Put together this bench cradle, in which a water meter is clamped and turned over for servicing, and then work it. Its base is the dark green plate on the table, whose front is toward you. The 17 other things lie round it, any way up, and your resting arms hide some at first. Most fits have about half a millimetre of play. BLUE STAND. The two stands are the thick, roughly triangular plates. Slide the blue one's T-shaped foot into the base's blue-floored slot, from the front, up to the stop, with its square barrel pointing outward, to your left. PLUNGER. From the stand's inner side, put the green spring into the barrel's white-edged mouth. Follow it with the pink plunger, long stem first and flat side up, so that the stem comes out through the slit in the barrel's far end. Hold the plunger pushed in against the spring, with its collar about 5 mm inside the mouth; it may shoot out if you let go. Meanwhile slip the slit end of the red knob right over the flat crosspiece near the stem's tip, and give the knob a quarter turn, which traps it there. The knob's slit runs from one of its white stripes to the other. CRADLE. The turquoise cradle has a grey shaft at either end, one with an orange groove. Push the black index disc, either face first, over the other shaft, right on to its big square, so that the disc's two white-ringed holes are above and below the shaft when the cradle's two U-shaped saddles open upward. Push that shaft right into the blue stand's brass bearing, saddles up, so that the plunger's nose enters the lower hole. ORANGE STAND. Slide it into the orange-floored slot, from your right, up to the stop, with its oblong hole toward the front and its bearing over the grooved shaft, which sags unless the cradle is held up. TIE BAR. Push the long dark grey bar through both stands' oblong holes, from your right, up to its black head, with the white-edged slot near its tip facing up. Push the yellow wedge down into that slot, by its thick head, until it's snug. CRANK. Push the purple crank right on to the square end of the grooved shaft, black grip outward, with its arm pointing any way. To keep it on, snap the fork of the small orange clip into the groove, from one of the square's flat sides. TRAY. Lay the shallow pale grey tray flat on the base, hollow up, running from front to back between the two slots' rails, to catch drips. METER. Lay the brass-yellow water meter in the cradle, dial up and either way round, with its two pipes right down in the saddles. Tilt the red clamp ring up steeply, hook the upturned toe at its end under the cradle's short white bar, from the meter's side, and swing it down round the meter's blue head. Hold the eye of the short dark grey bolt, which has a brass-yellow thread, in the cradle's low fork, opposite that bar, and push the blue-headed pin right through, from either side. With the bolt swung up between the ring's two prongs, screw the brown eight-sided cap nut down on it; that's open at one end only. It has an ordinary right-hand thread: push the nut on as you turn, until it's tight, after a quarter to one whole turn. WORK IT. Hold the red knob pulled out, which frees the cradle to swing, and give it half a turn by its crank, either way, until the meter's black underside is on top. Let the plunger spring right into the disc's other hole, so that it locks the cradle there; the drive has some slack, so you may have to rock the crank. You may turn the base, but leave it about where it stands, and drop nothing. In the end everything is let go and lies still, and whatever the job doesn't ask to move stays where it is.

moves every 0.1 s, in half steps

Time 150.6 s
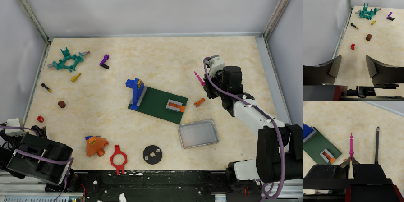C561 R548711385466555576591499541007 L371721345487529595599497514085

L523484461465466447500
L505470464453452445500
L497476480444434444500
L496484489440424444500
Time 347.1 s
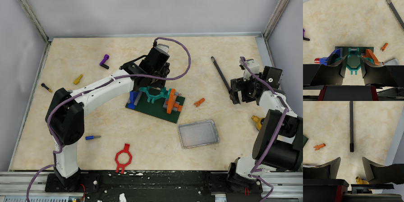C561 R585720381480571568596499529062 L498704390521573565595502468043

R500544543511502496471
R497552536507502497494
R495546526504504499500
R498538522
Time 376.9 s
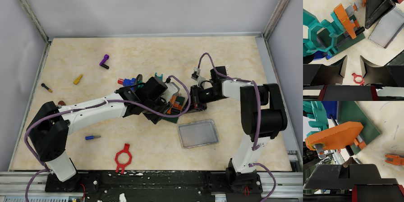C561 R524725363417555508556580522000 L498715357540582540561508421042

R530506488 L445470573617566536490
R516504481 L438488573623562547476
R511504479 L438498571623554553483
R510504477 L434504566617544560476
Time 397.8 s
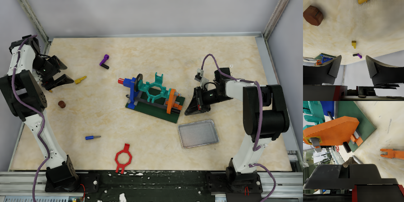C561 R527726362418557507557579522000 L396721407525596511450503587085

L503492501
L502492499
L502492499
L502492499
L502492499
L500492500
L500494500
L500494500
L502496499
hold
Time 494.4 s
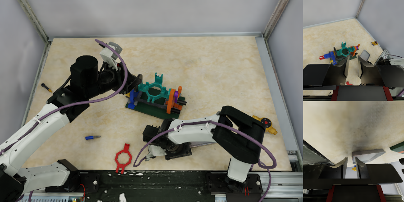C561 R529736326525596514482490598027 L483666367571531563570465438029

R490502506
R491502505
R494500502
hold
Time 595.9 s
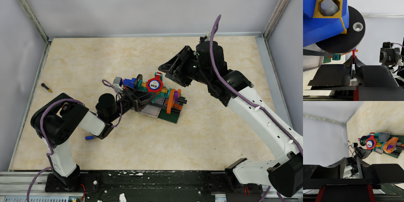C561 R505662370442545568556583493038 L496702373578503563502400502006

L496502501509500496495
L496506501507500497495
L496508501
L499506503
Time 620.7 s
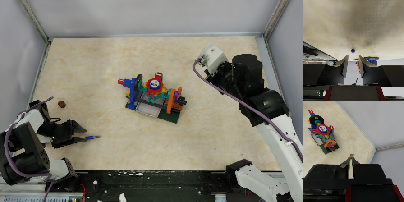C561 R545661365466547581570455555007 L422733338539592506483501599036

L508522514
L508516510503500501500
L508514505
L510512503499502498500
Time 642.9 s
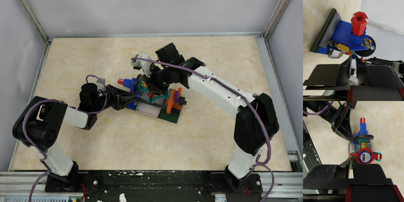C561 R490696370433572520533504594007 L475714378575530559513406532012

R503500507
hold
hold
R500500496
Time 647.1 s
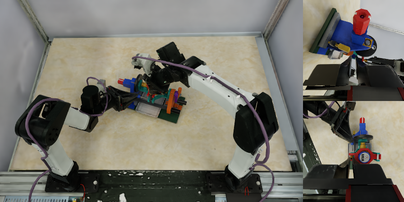C561 R491696371433572519532505595007 L476715378574528561511405530012

hold
L502496499
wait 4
L502496499
L504494499
L504494499
L504494499
L502494499
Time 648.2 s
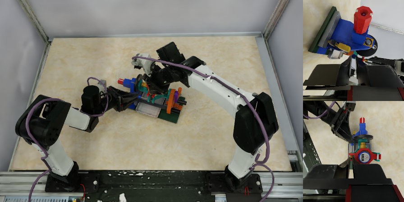C561 R491696371433572519532505595007 L477715377575528560511405530012

L500494500
L500494500
L500496500
L500496500
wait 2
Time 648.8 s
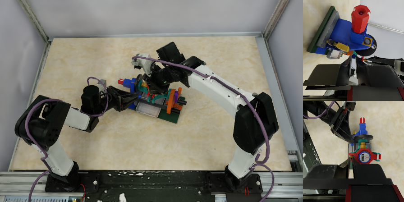C561 R491696371433572519532505595007 L477714377575528560511405530012

hold
L502502499
L504502500
L508502499
L510502498498498501490
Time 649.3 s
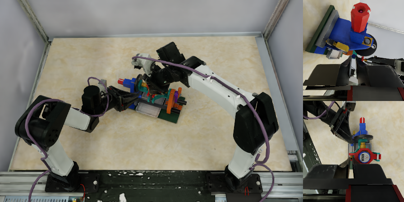C561 R491696371433572519532505595007 L478714377575528560511405530012

L514502497
L514502497
L516500498
L514500499
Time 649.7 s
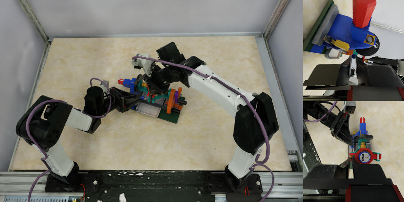C561 R491696371433572519532505595007 L480714376575529560512406531012

L511500500
L511500502
L513498501
L515498501
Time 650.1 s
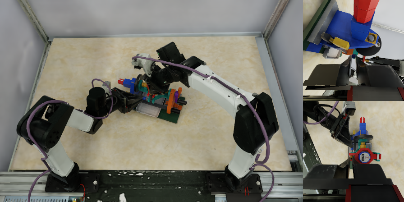C561 R491696371433572519532505595007 L482714375574529560512406531012

L516498498
L518498497
L513498499502500499490
L507500502
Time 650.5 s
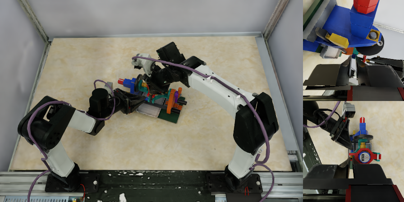C561 R491696371433572519532505595007 L484714374574529561512406531012

L503500503
L503498503
L503498503
L503498503
L503500503
L503498503
L503500503
L503500503
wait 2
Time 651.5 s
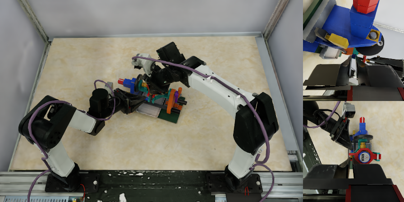C561 R491696371433572519532504595007 L484714374574529561511405531012

L500500500
hold
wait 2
L500500500500500500514
L500500500500500500510
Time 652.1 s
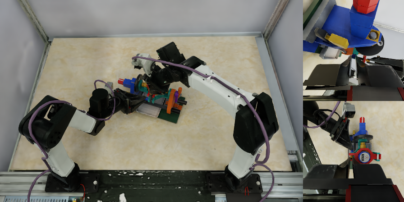C561 R491696371433572519532504595007 L485714374574528561511405531018

L500500500500500500509
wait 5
L490498491
L482494486
L478494481
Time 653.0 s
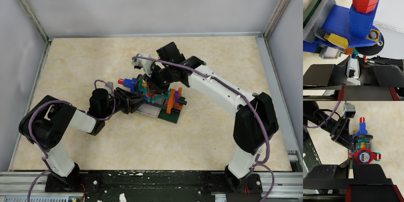C561 R491696371433572519532504595007 L485714374575528560511405530022

L472492479
L472496477
L469500480
L471506479
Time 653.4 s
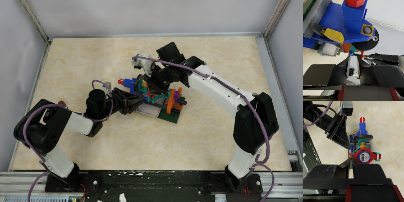C561 R491696371433572519532504595007 L483711372575526560510405528022

L470510477495498504500
L473512480495498504500
L478514483493498505500
L482516486494498507500
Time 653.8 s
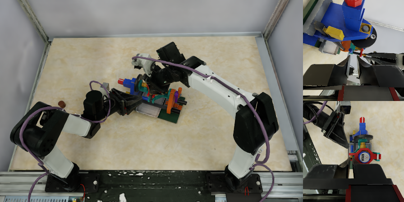C561 R491696371433572519532504595007 L481710371575525561509405528022

L484516487494500507500
L485516489496500506500
L485516489496500506500
L486516491496498506500
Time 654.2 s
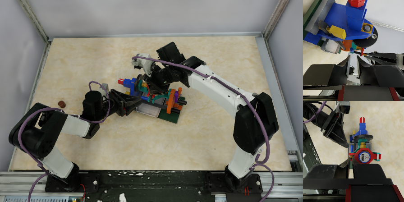C561 R491696371433572519532504595007 L480711370575527560510405530022

L491510493
L497506497
hold
hold
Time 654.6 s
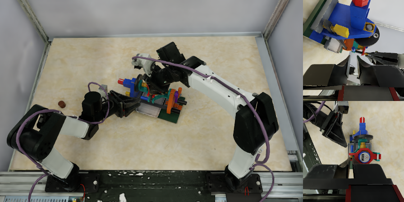C561 R491696371433572519532504595007 L479712369575529560512405530022

hold
R499502498493498503494
R500504496487498505494
R501504497482498505494
R500506500481498505494
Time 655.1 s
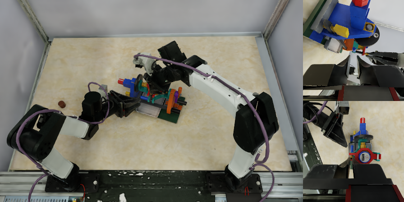C561 R491696371432571517532508595007 L479712369575529560512405530022

R501508502480498503494
R501508502478498504494
R500506504480500503494
R501506508482500503494
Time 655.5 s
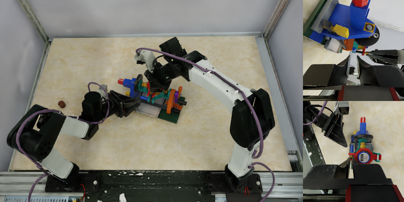C561 R491696372430571512531515594007 L479712369574529560512406530022

R501506508486502501494
R500506506490502502494
R500506504492502501494
R499506503
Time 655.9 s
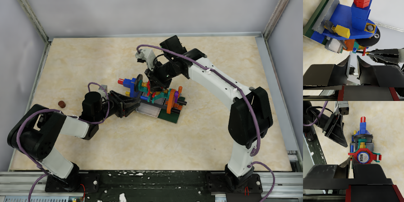C561 R491696373430570510531518594007 L479712369574529560512406531022

R499506503
R499506503
R499506503
R499506503
R498504501
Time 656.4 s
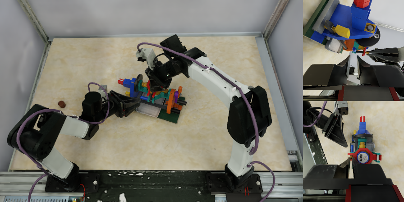C561 R491696373430570509532520593007 L479712369574529560512406531022

hold
hold
hold
R500502500502500499514
R500502500502500499508
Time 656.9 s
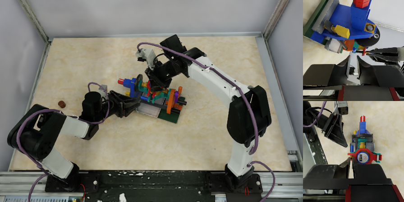C561 R491697373430571509532520593012 L479712370574529560512406531022

R500502500502500499506
hold
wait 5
R502490495499498498500
R506478489497498497500
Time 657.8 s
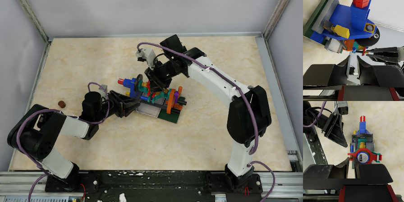C561 R492697373430571508532521593014 L479712370574529561512406531022

R517458494499498498500
R529438502503500501500
R525444503
R519458499
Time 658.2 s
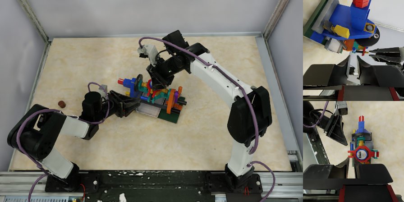C561 R494693374431572509534521592014 L479712370574529561512406531022

R510468492505496502500
R503468490506494504500
R502468493508494503500
R502468493508494503500
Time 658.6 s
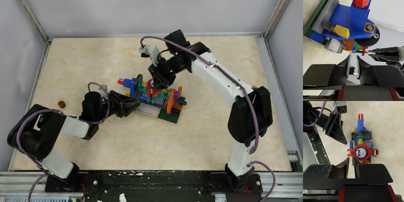C561 R495693373431572508534522592014 L479712370574529561512406531022

R500468494506496504500
R499474498506498504500
R497486499
hold
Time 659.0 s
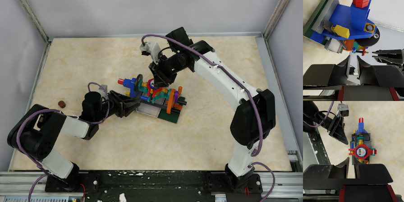C561 R496688373430571510532519593014 L479712370574529561512406531022

R497506499
R497506499
R497506499
R498506501
R498506501
R498506501
R498506501
R498506501
R498506501
R498506501
R498506501
R498506501
R498506501
R498506501
R498504501
hold
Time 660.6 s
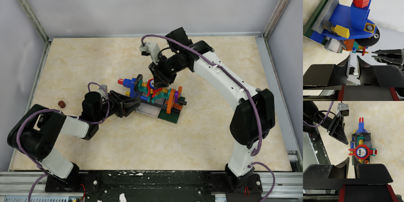C561 R495689373430571509532519593014 L479712370574529561512406531022

hold
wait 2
L464518490499500524500
L430538480498498550500
L380534484506496577500
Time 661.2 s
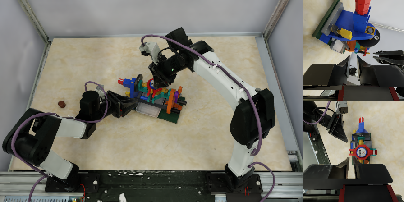C561 R495689373430571509532519593014 L474713370570535562520407530022

L348528490515494593500
L330532497513496605517
L324534504506498609517
L322532500495504609530
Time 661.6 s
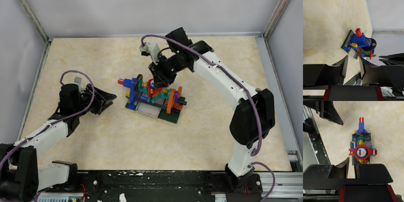C561 R495689373430571509532519593014 L449711373545552572555420524040

L320530495489508609518
L318526485479514607529
L318522478473520603517
L318522474464524595526
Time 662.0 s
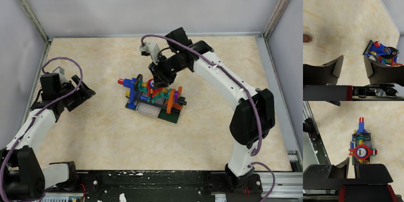C561 R495689373430571509532519593014 L421711376516570570585454527073

L319522471456528592515
L335520474456526579511
L348514484458526568500
L389522485466518545500
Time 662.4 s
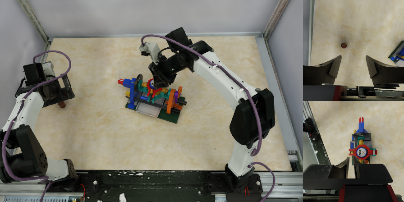C561 R495689373430571509532519593014 L396714377493583556596491525085

L422530487471510526500
L461522483480506514500
L482508486488504507500
L491492493494504507500
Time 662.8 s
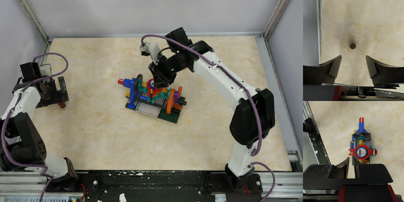C561 R495689373430571509532519593014 L390719375489587548597500523085

L492486497498504505500
L494486496
L494486496
L494488496
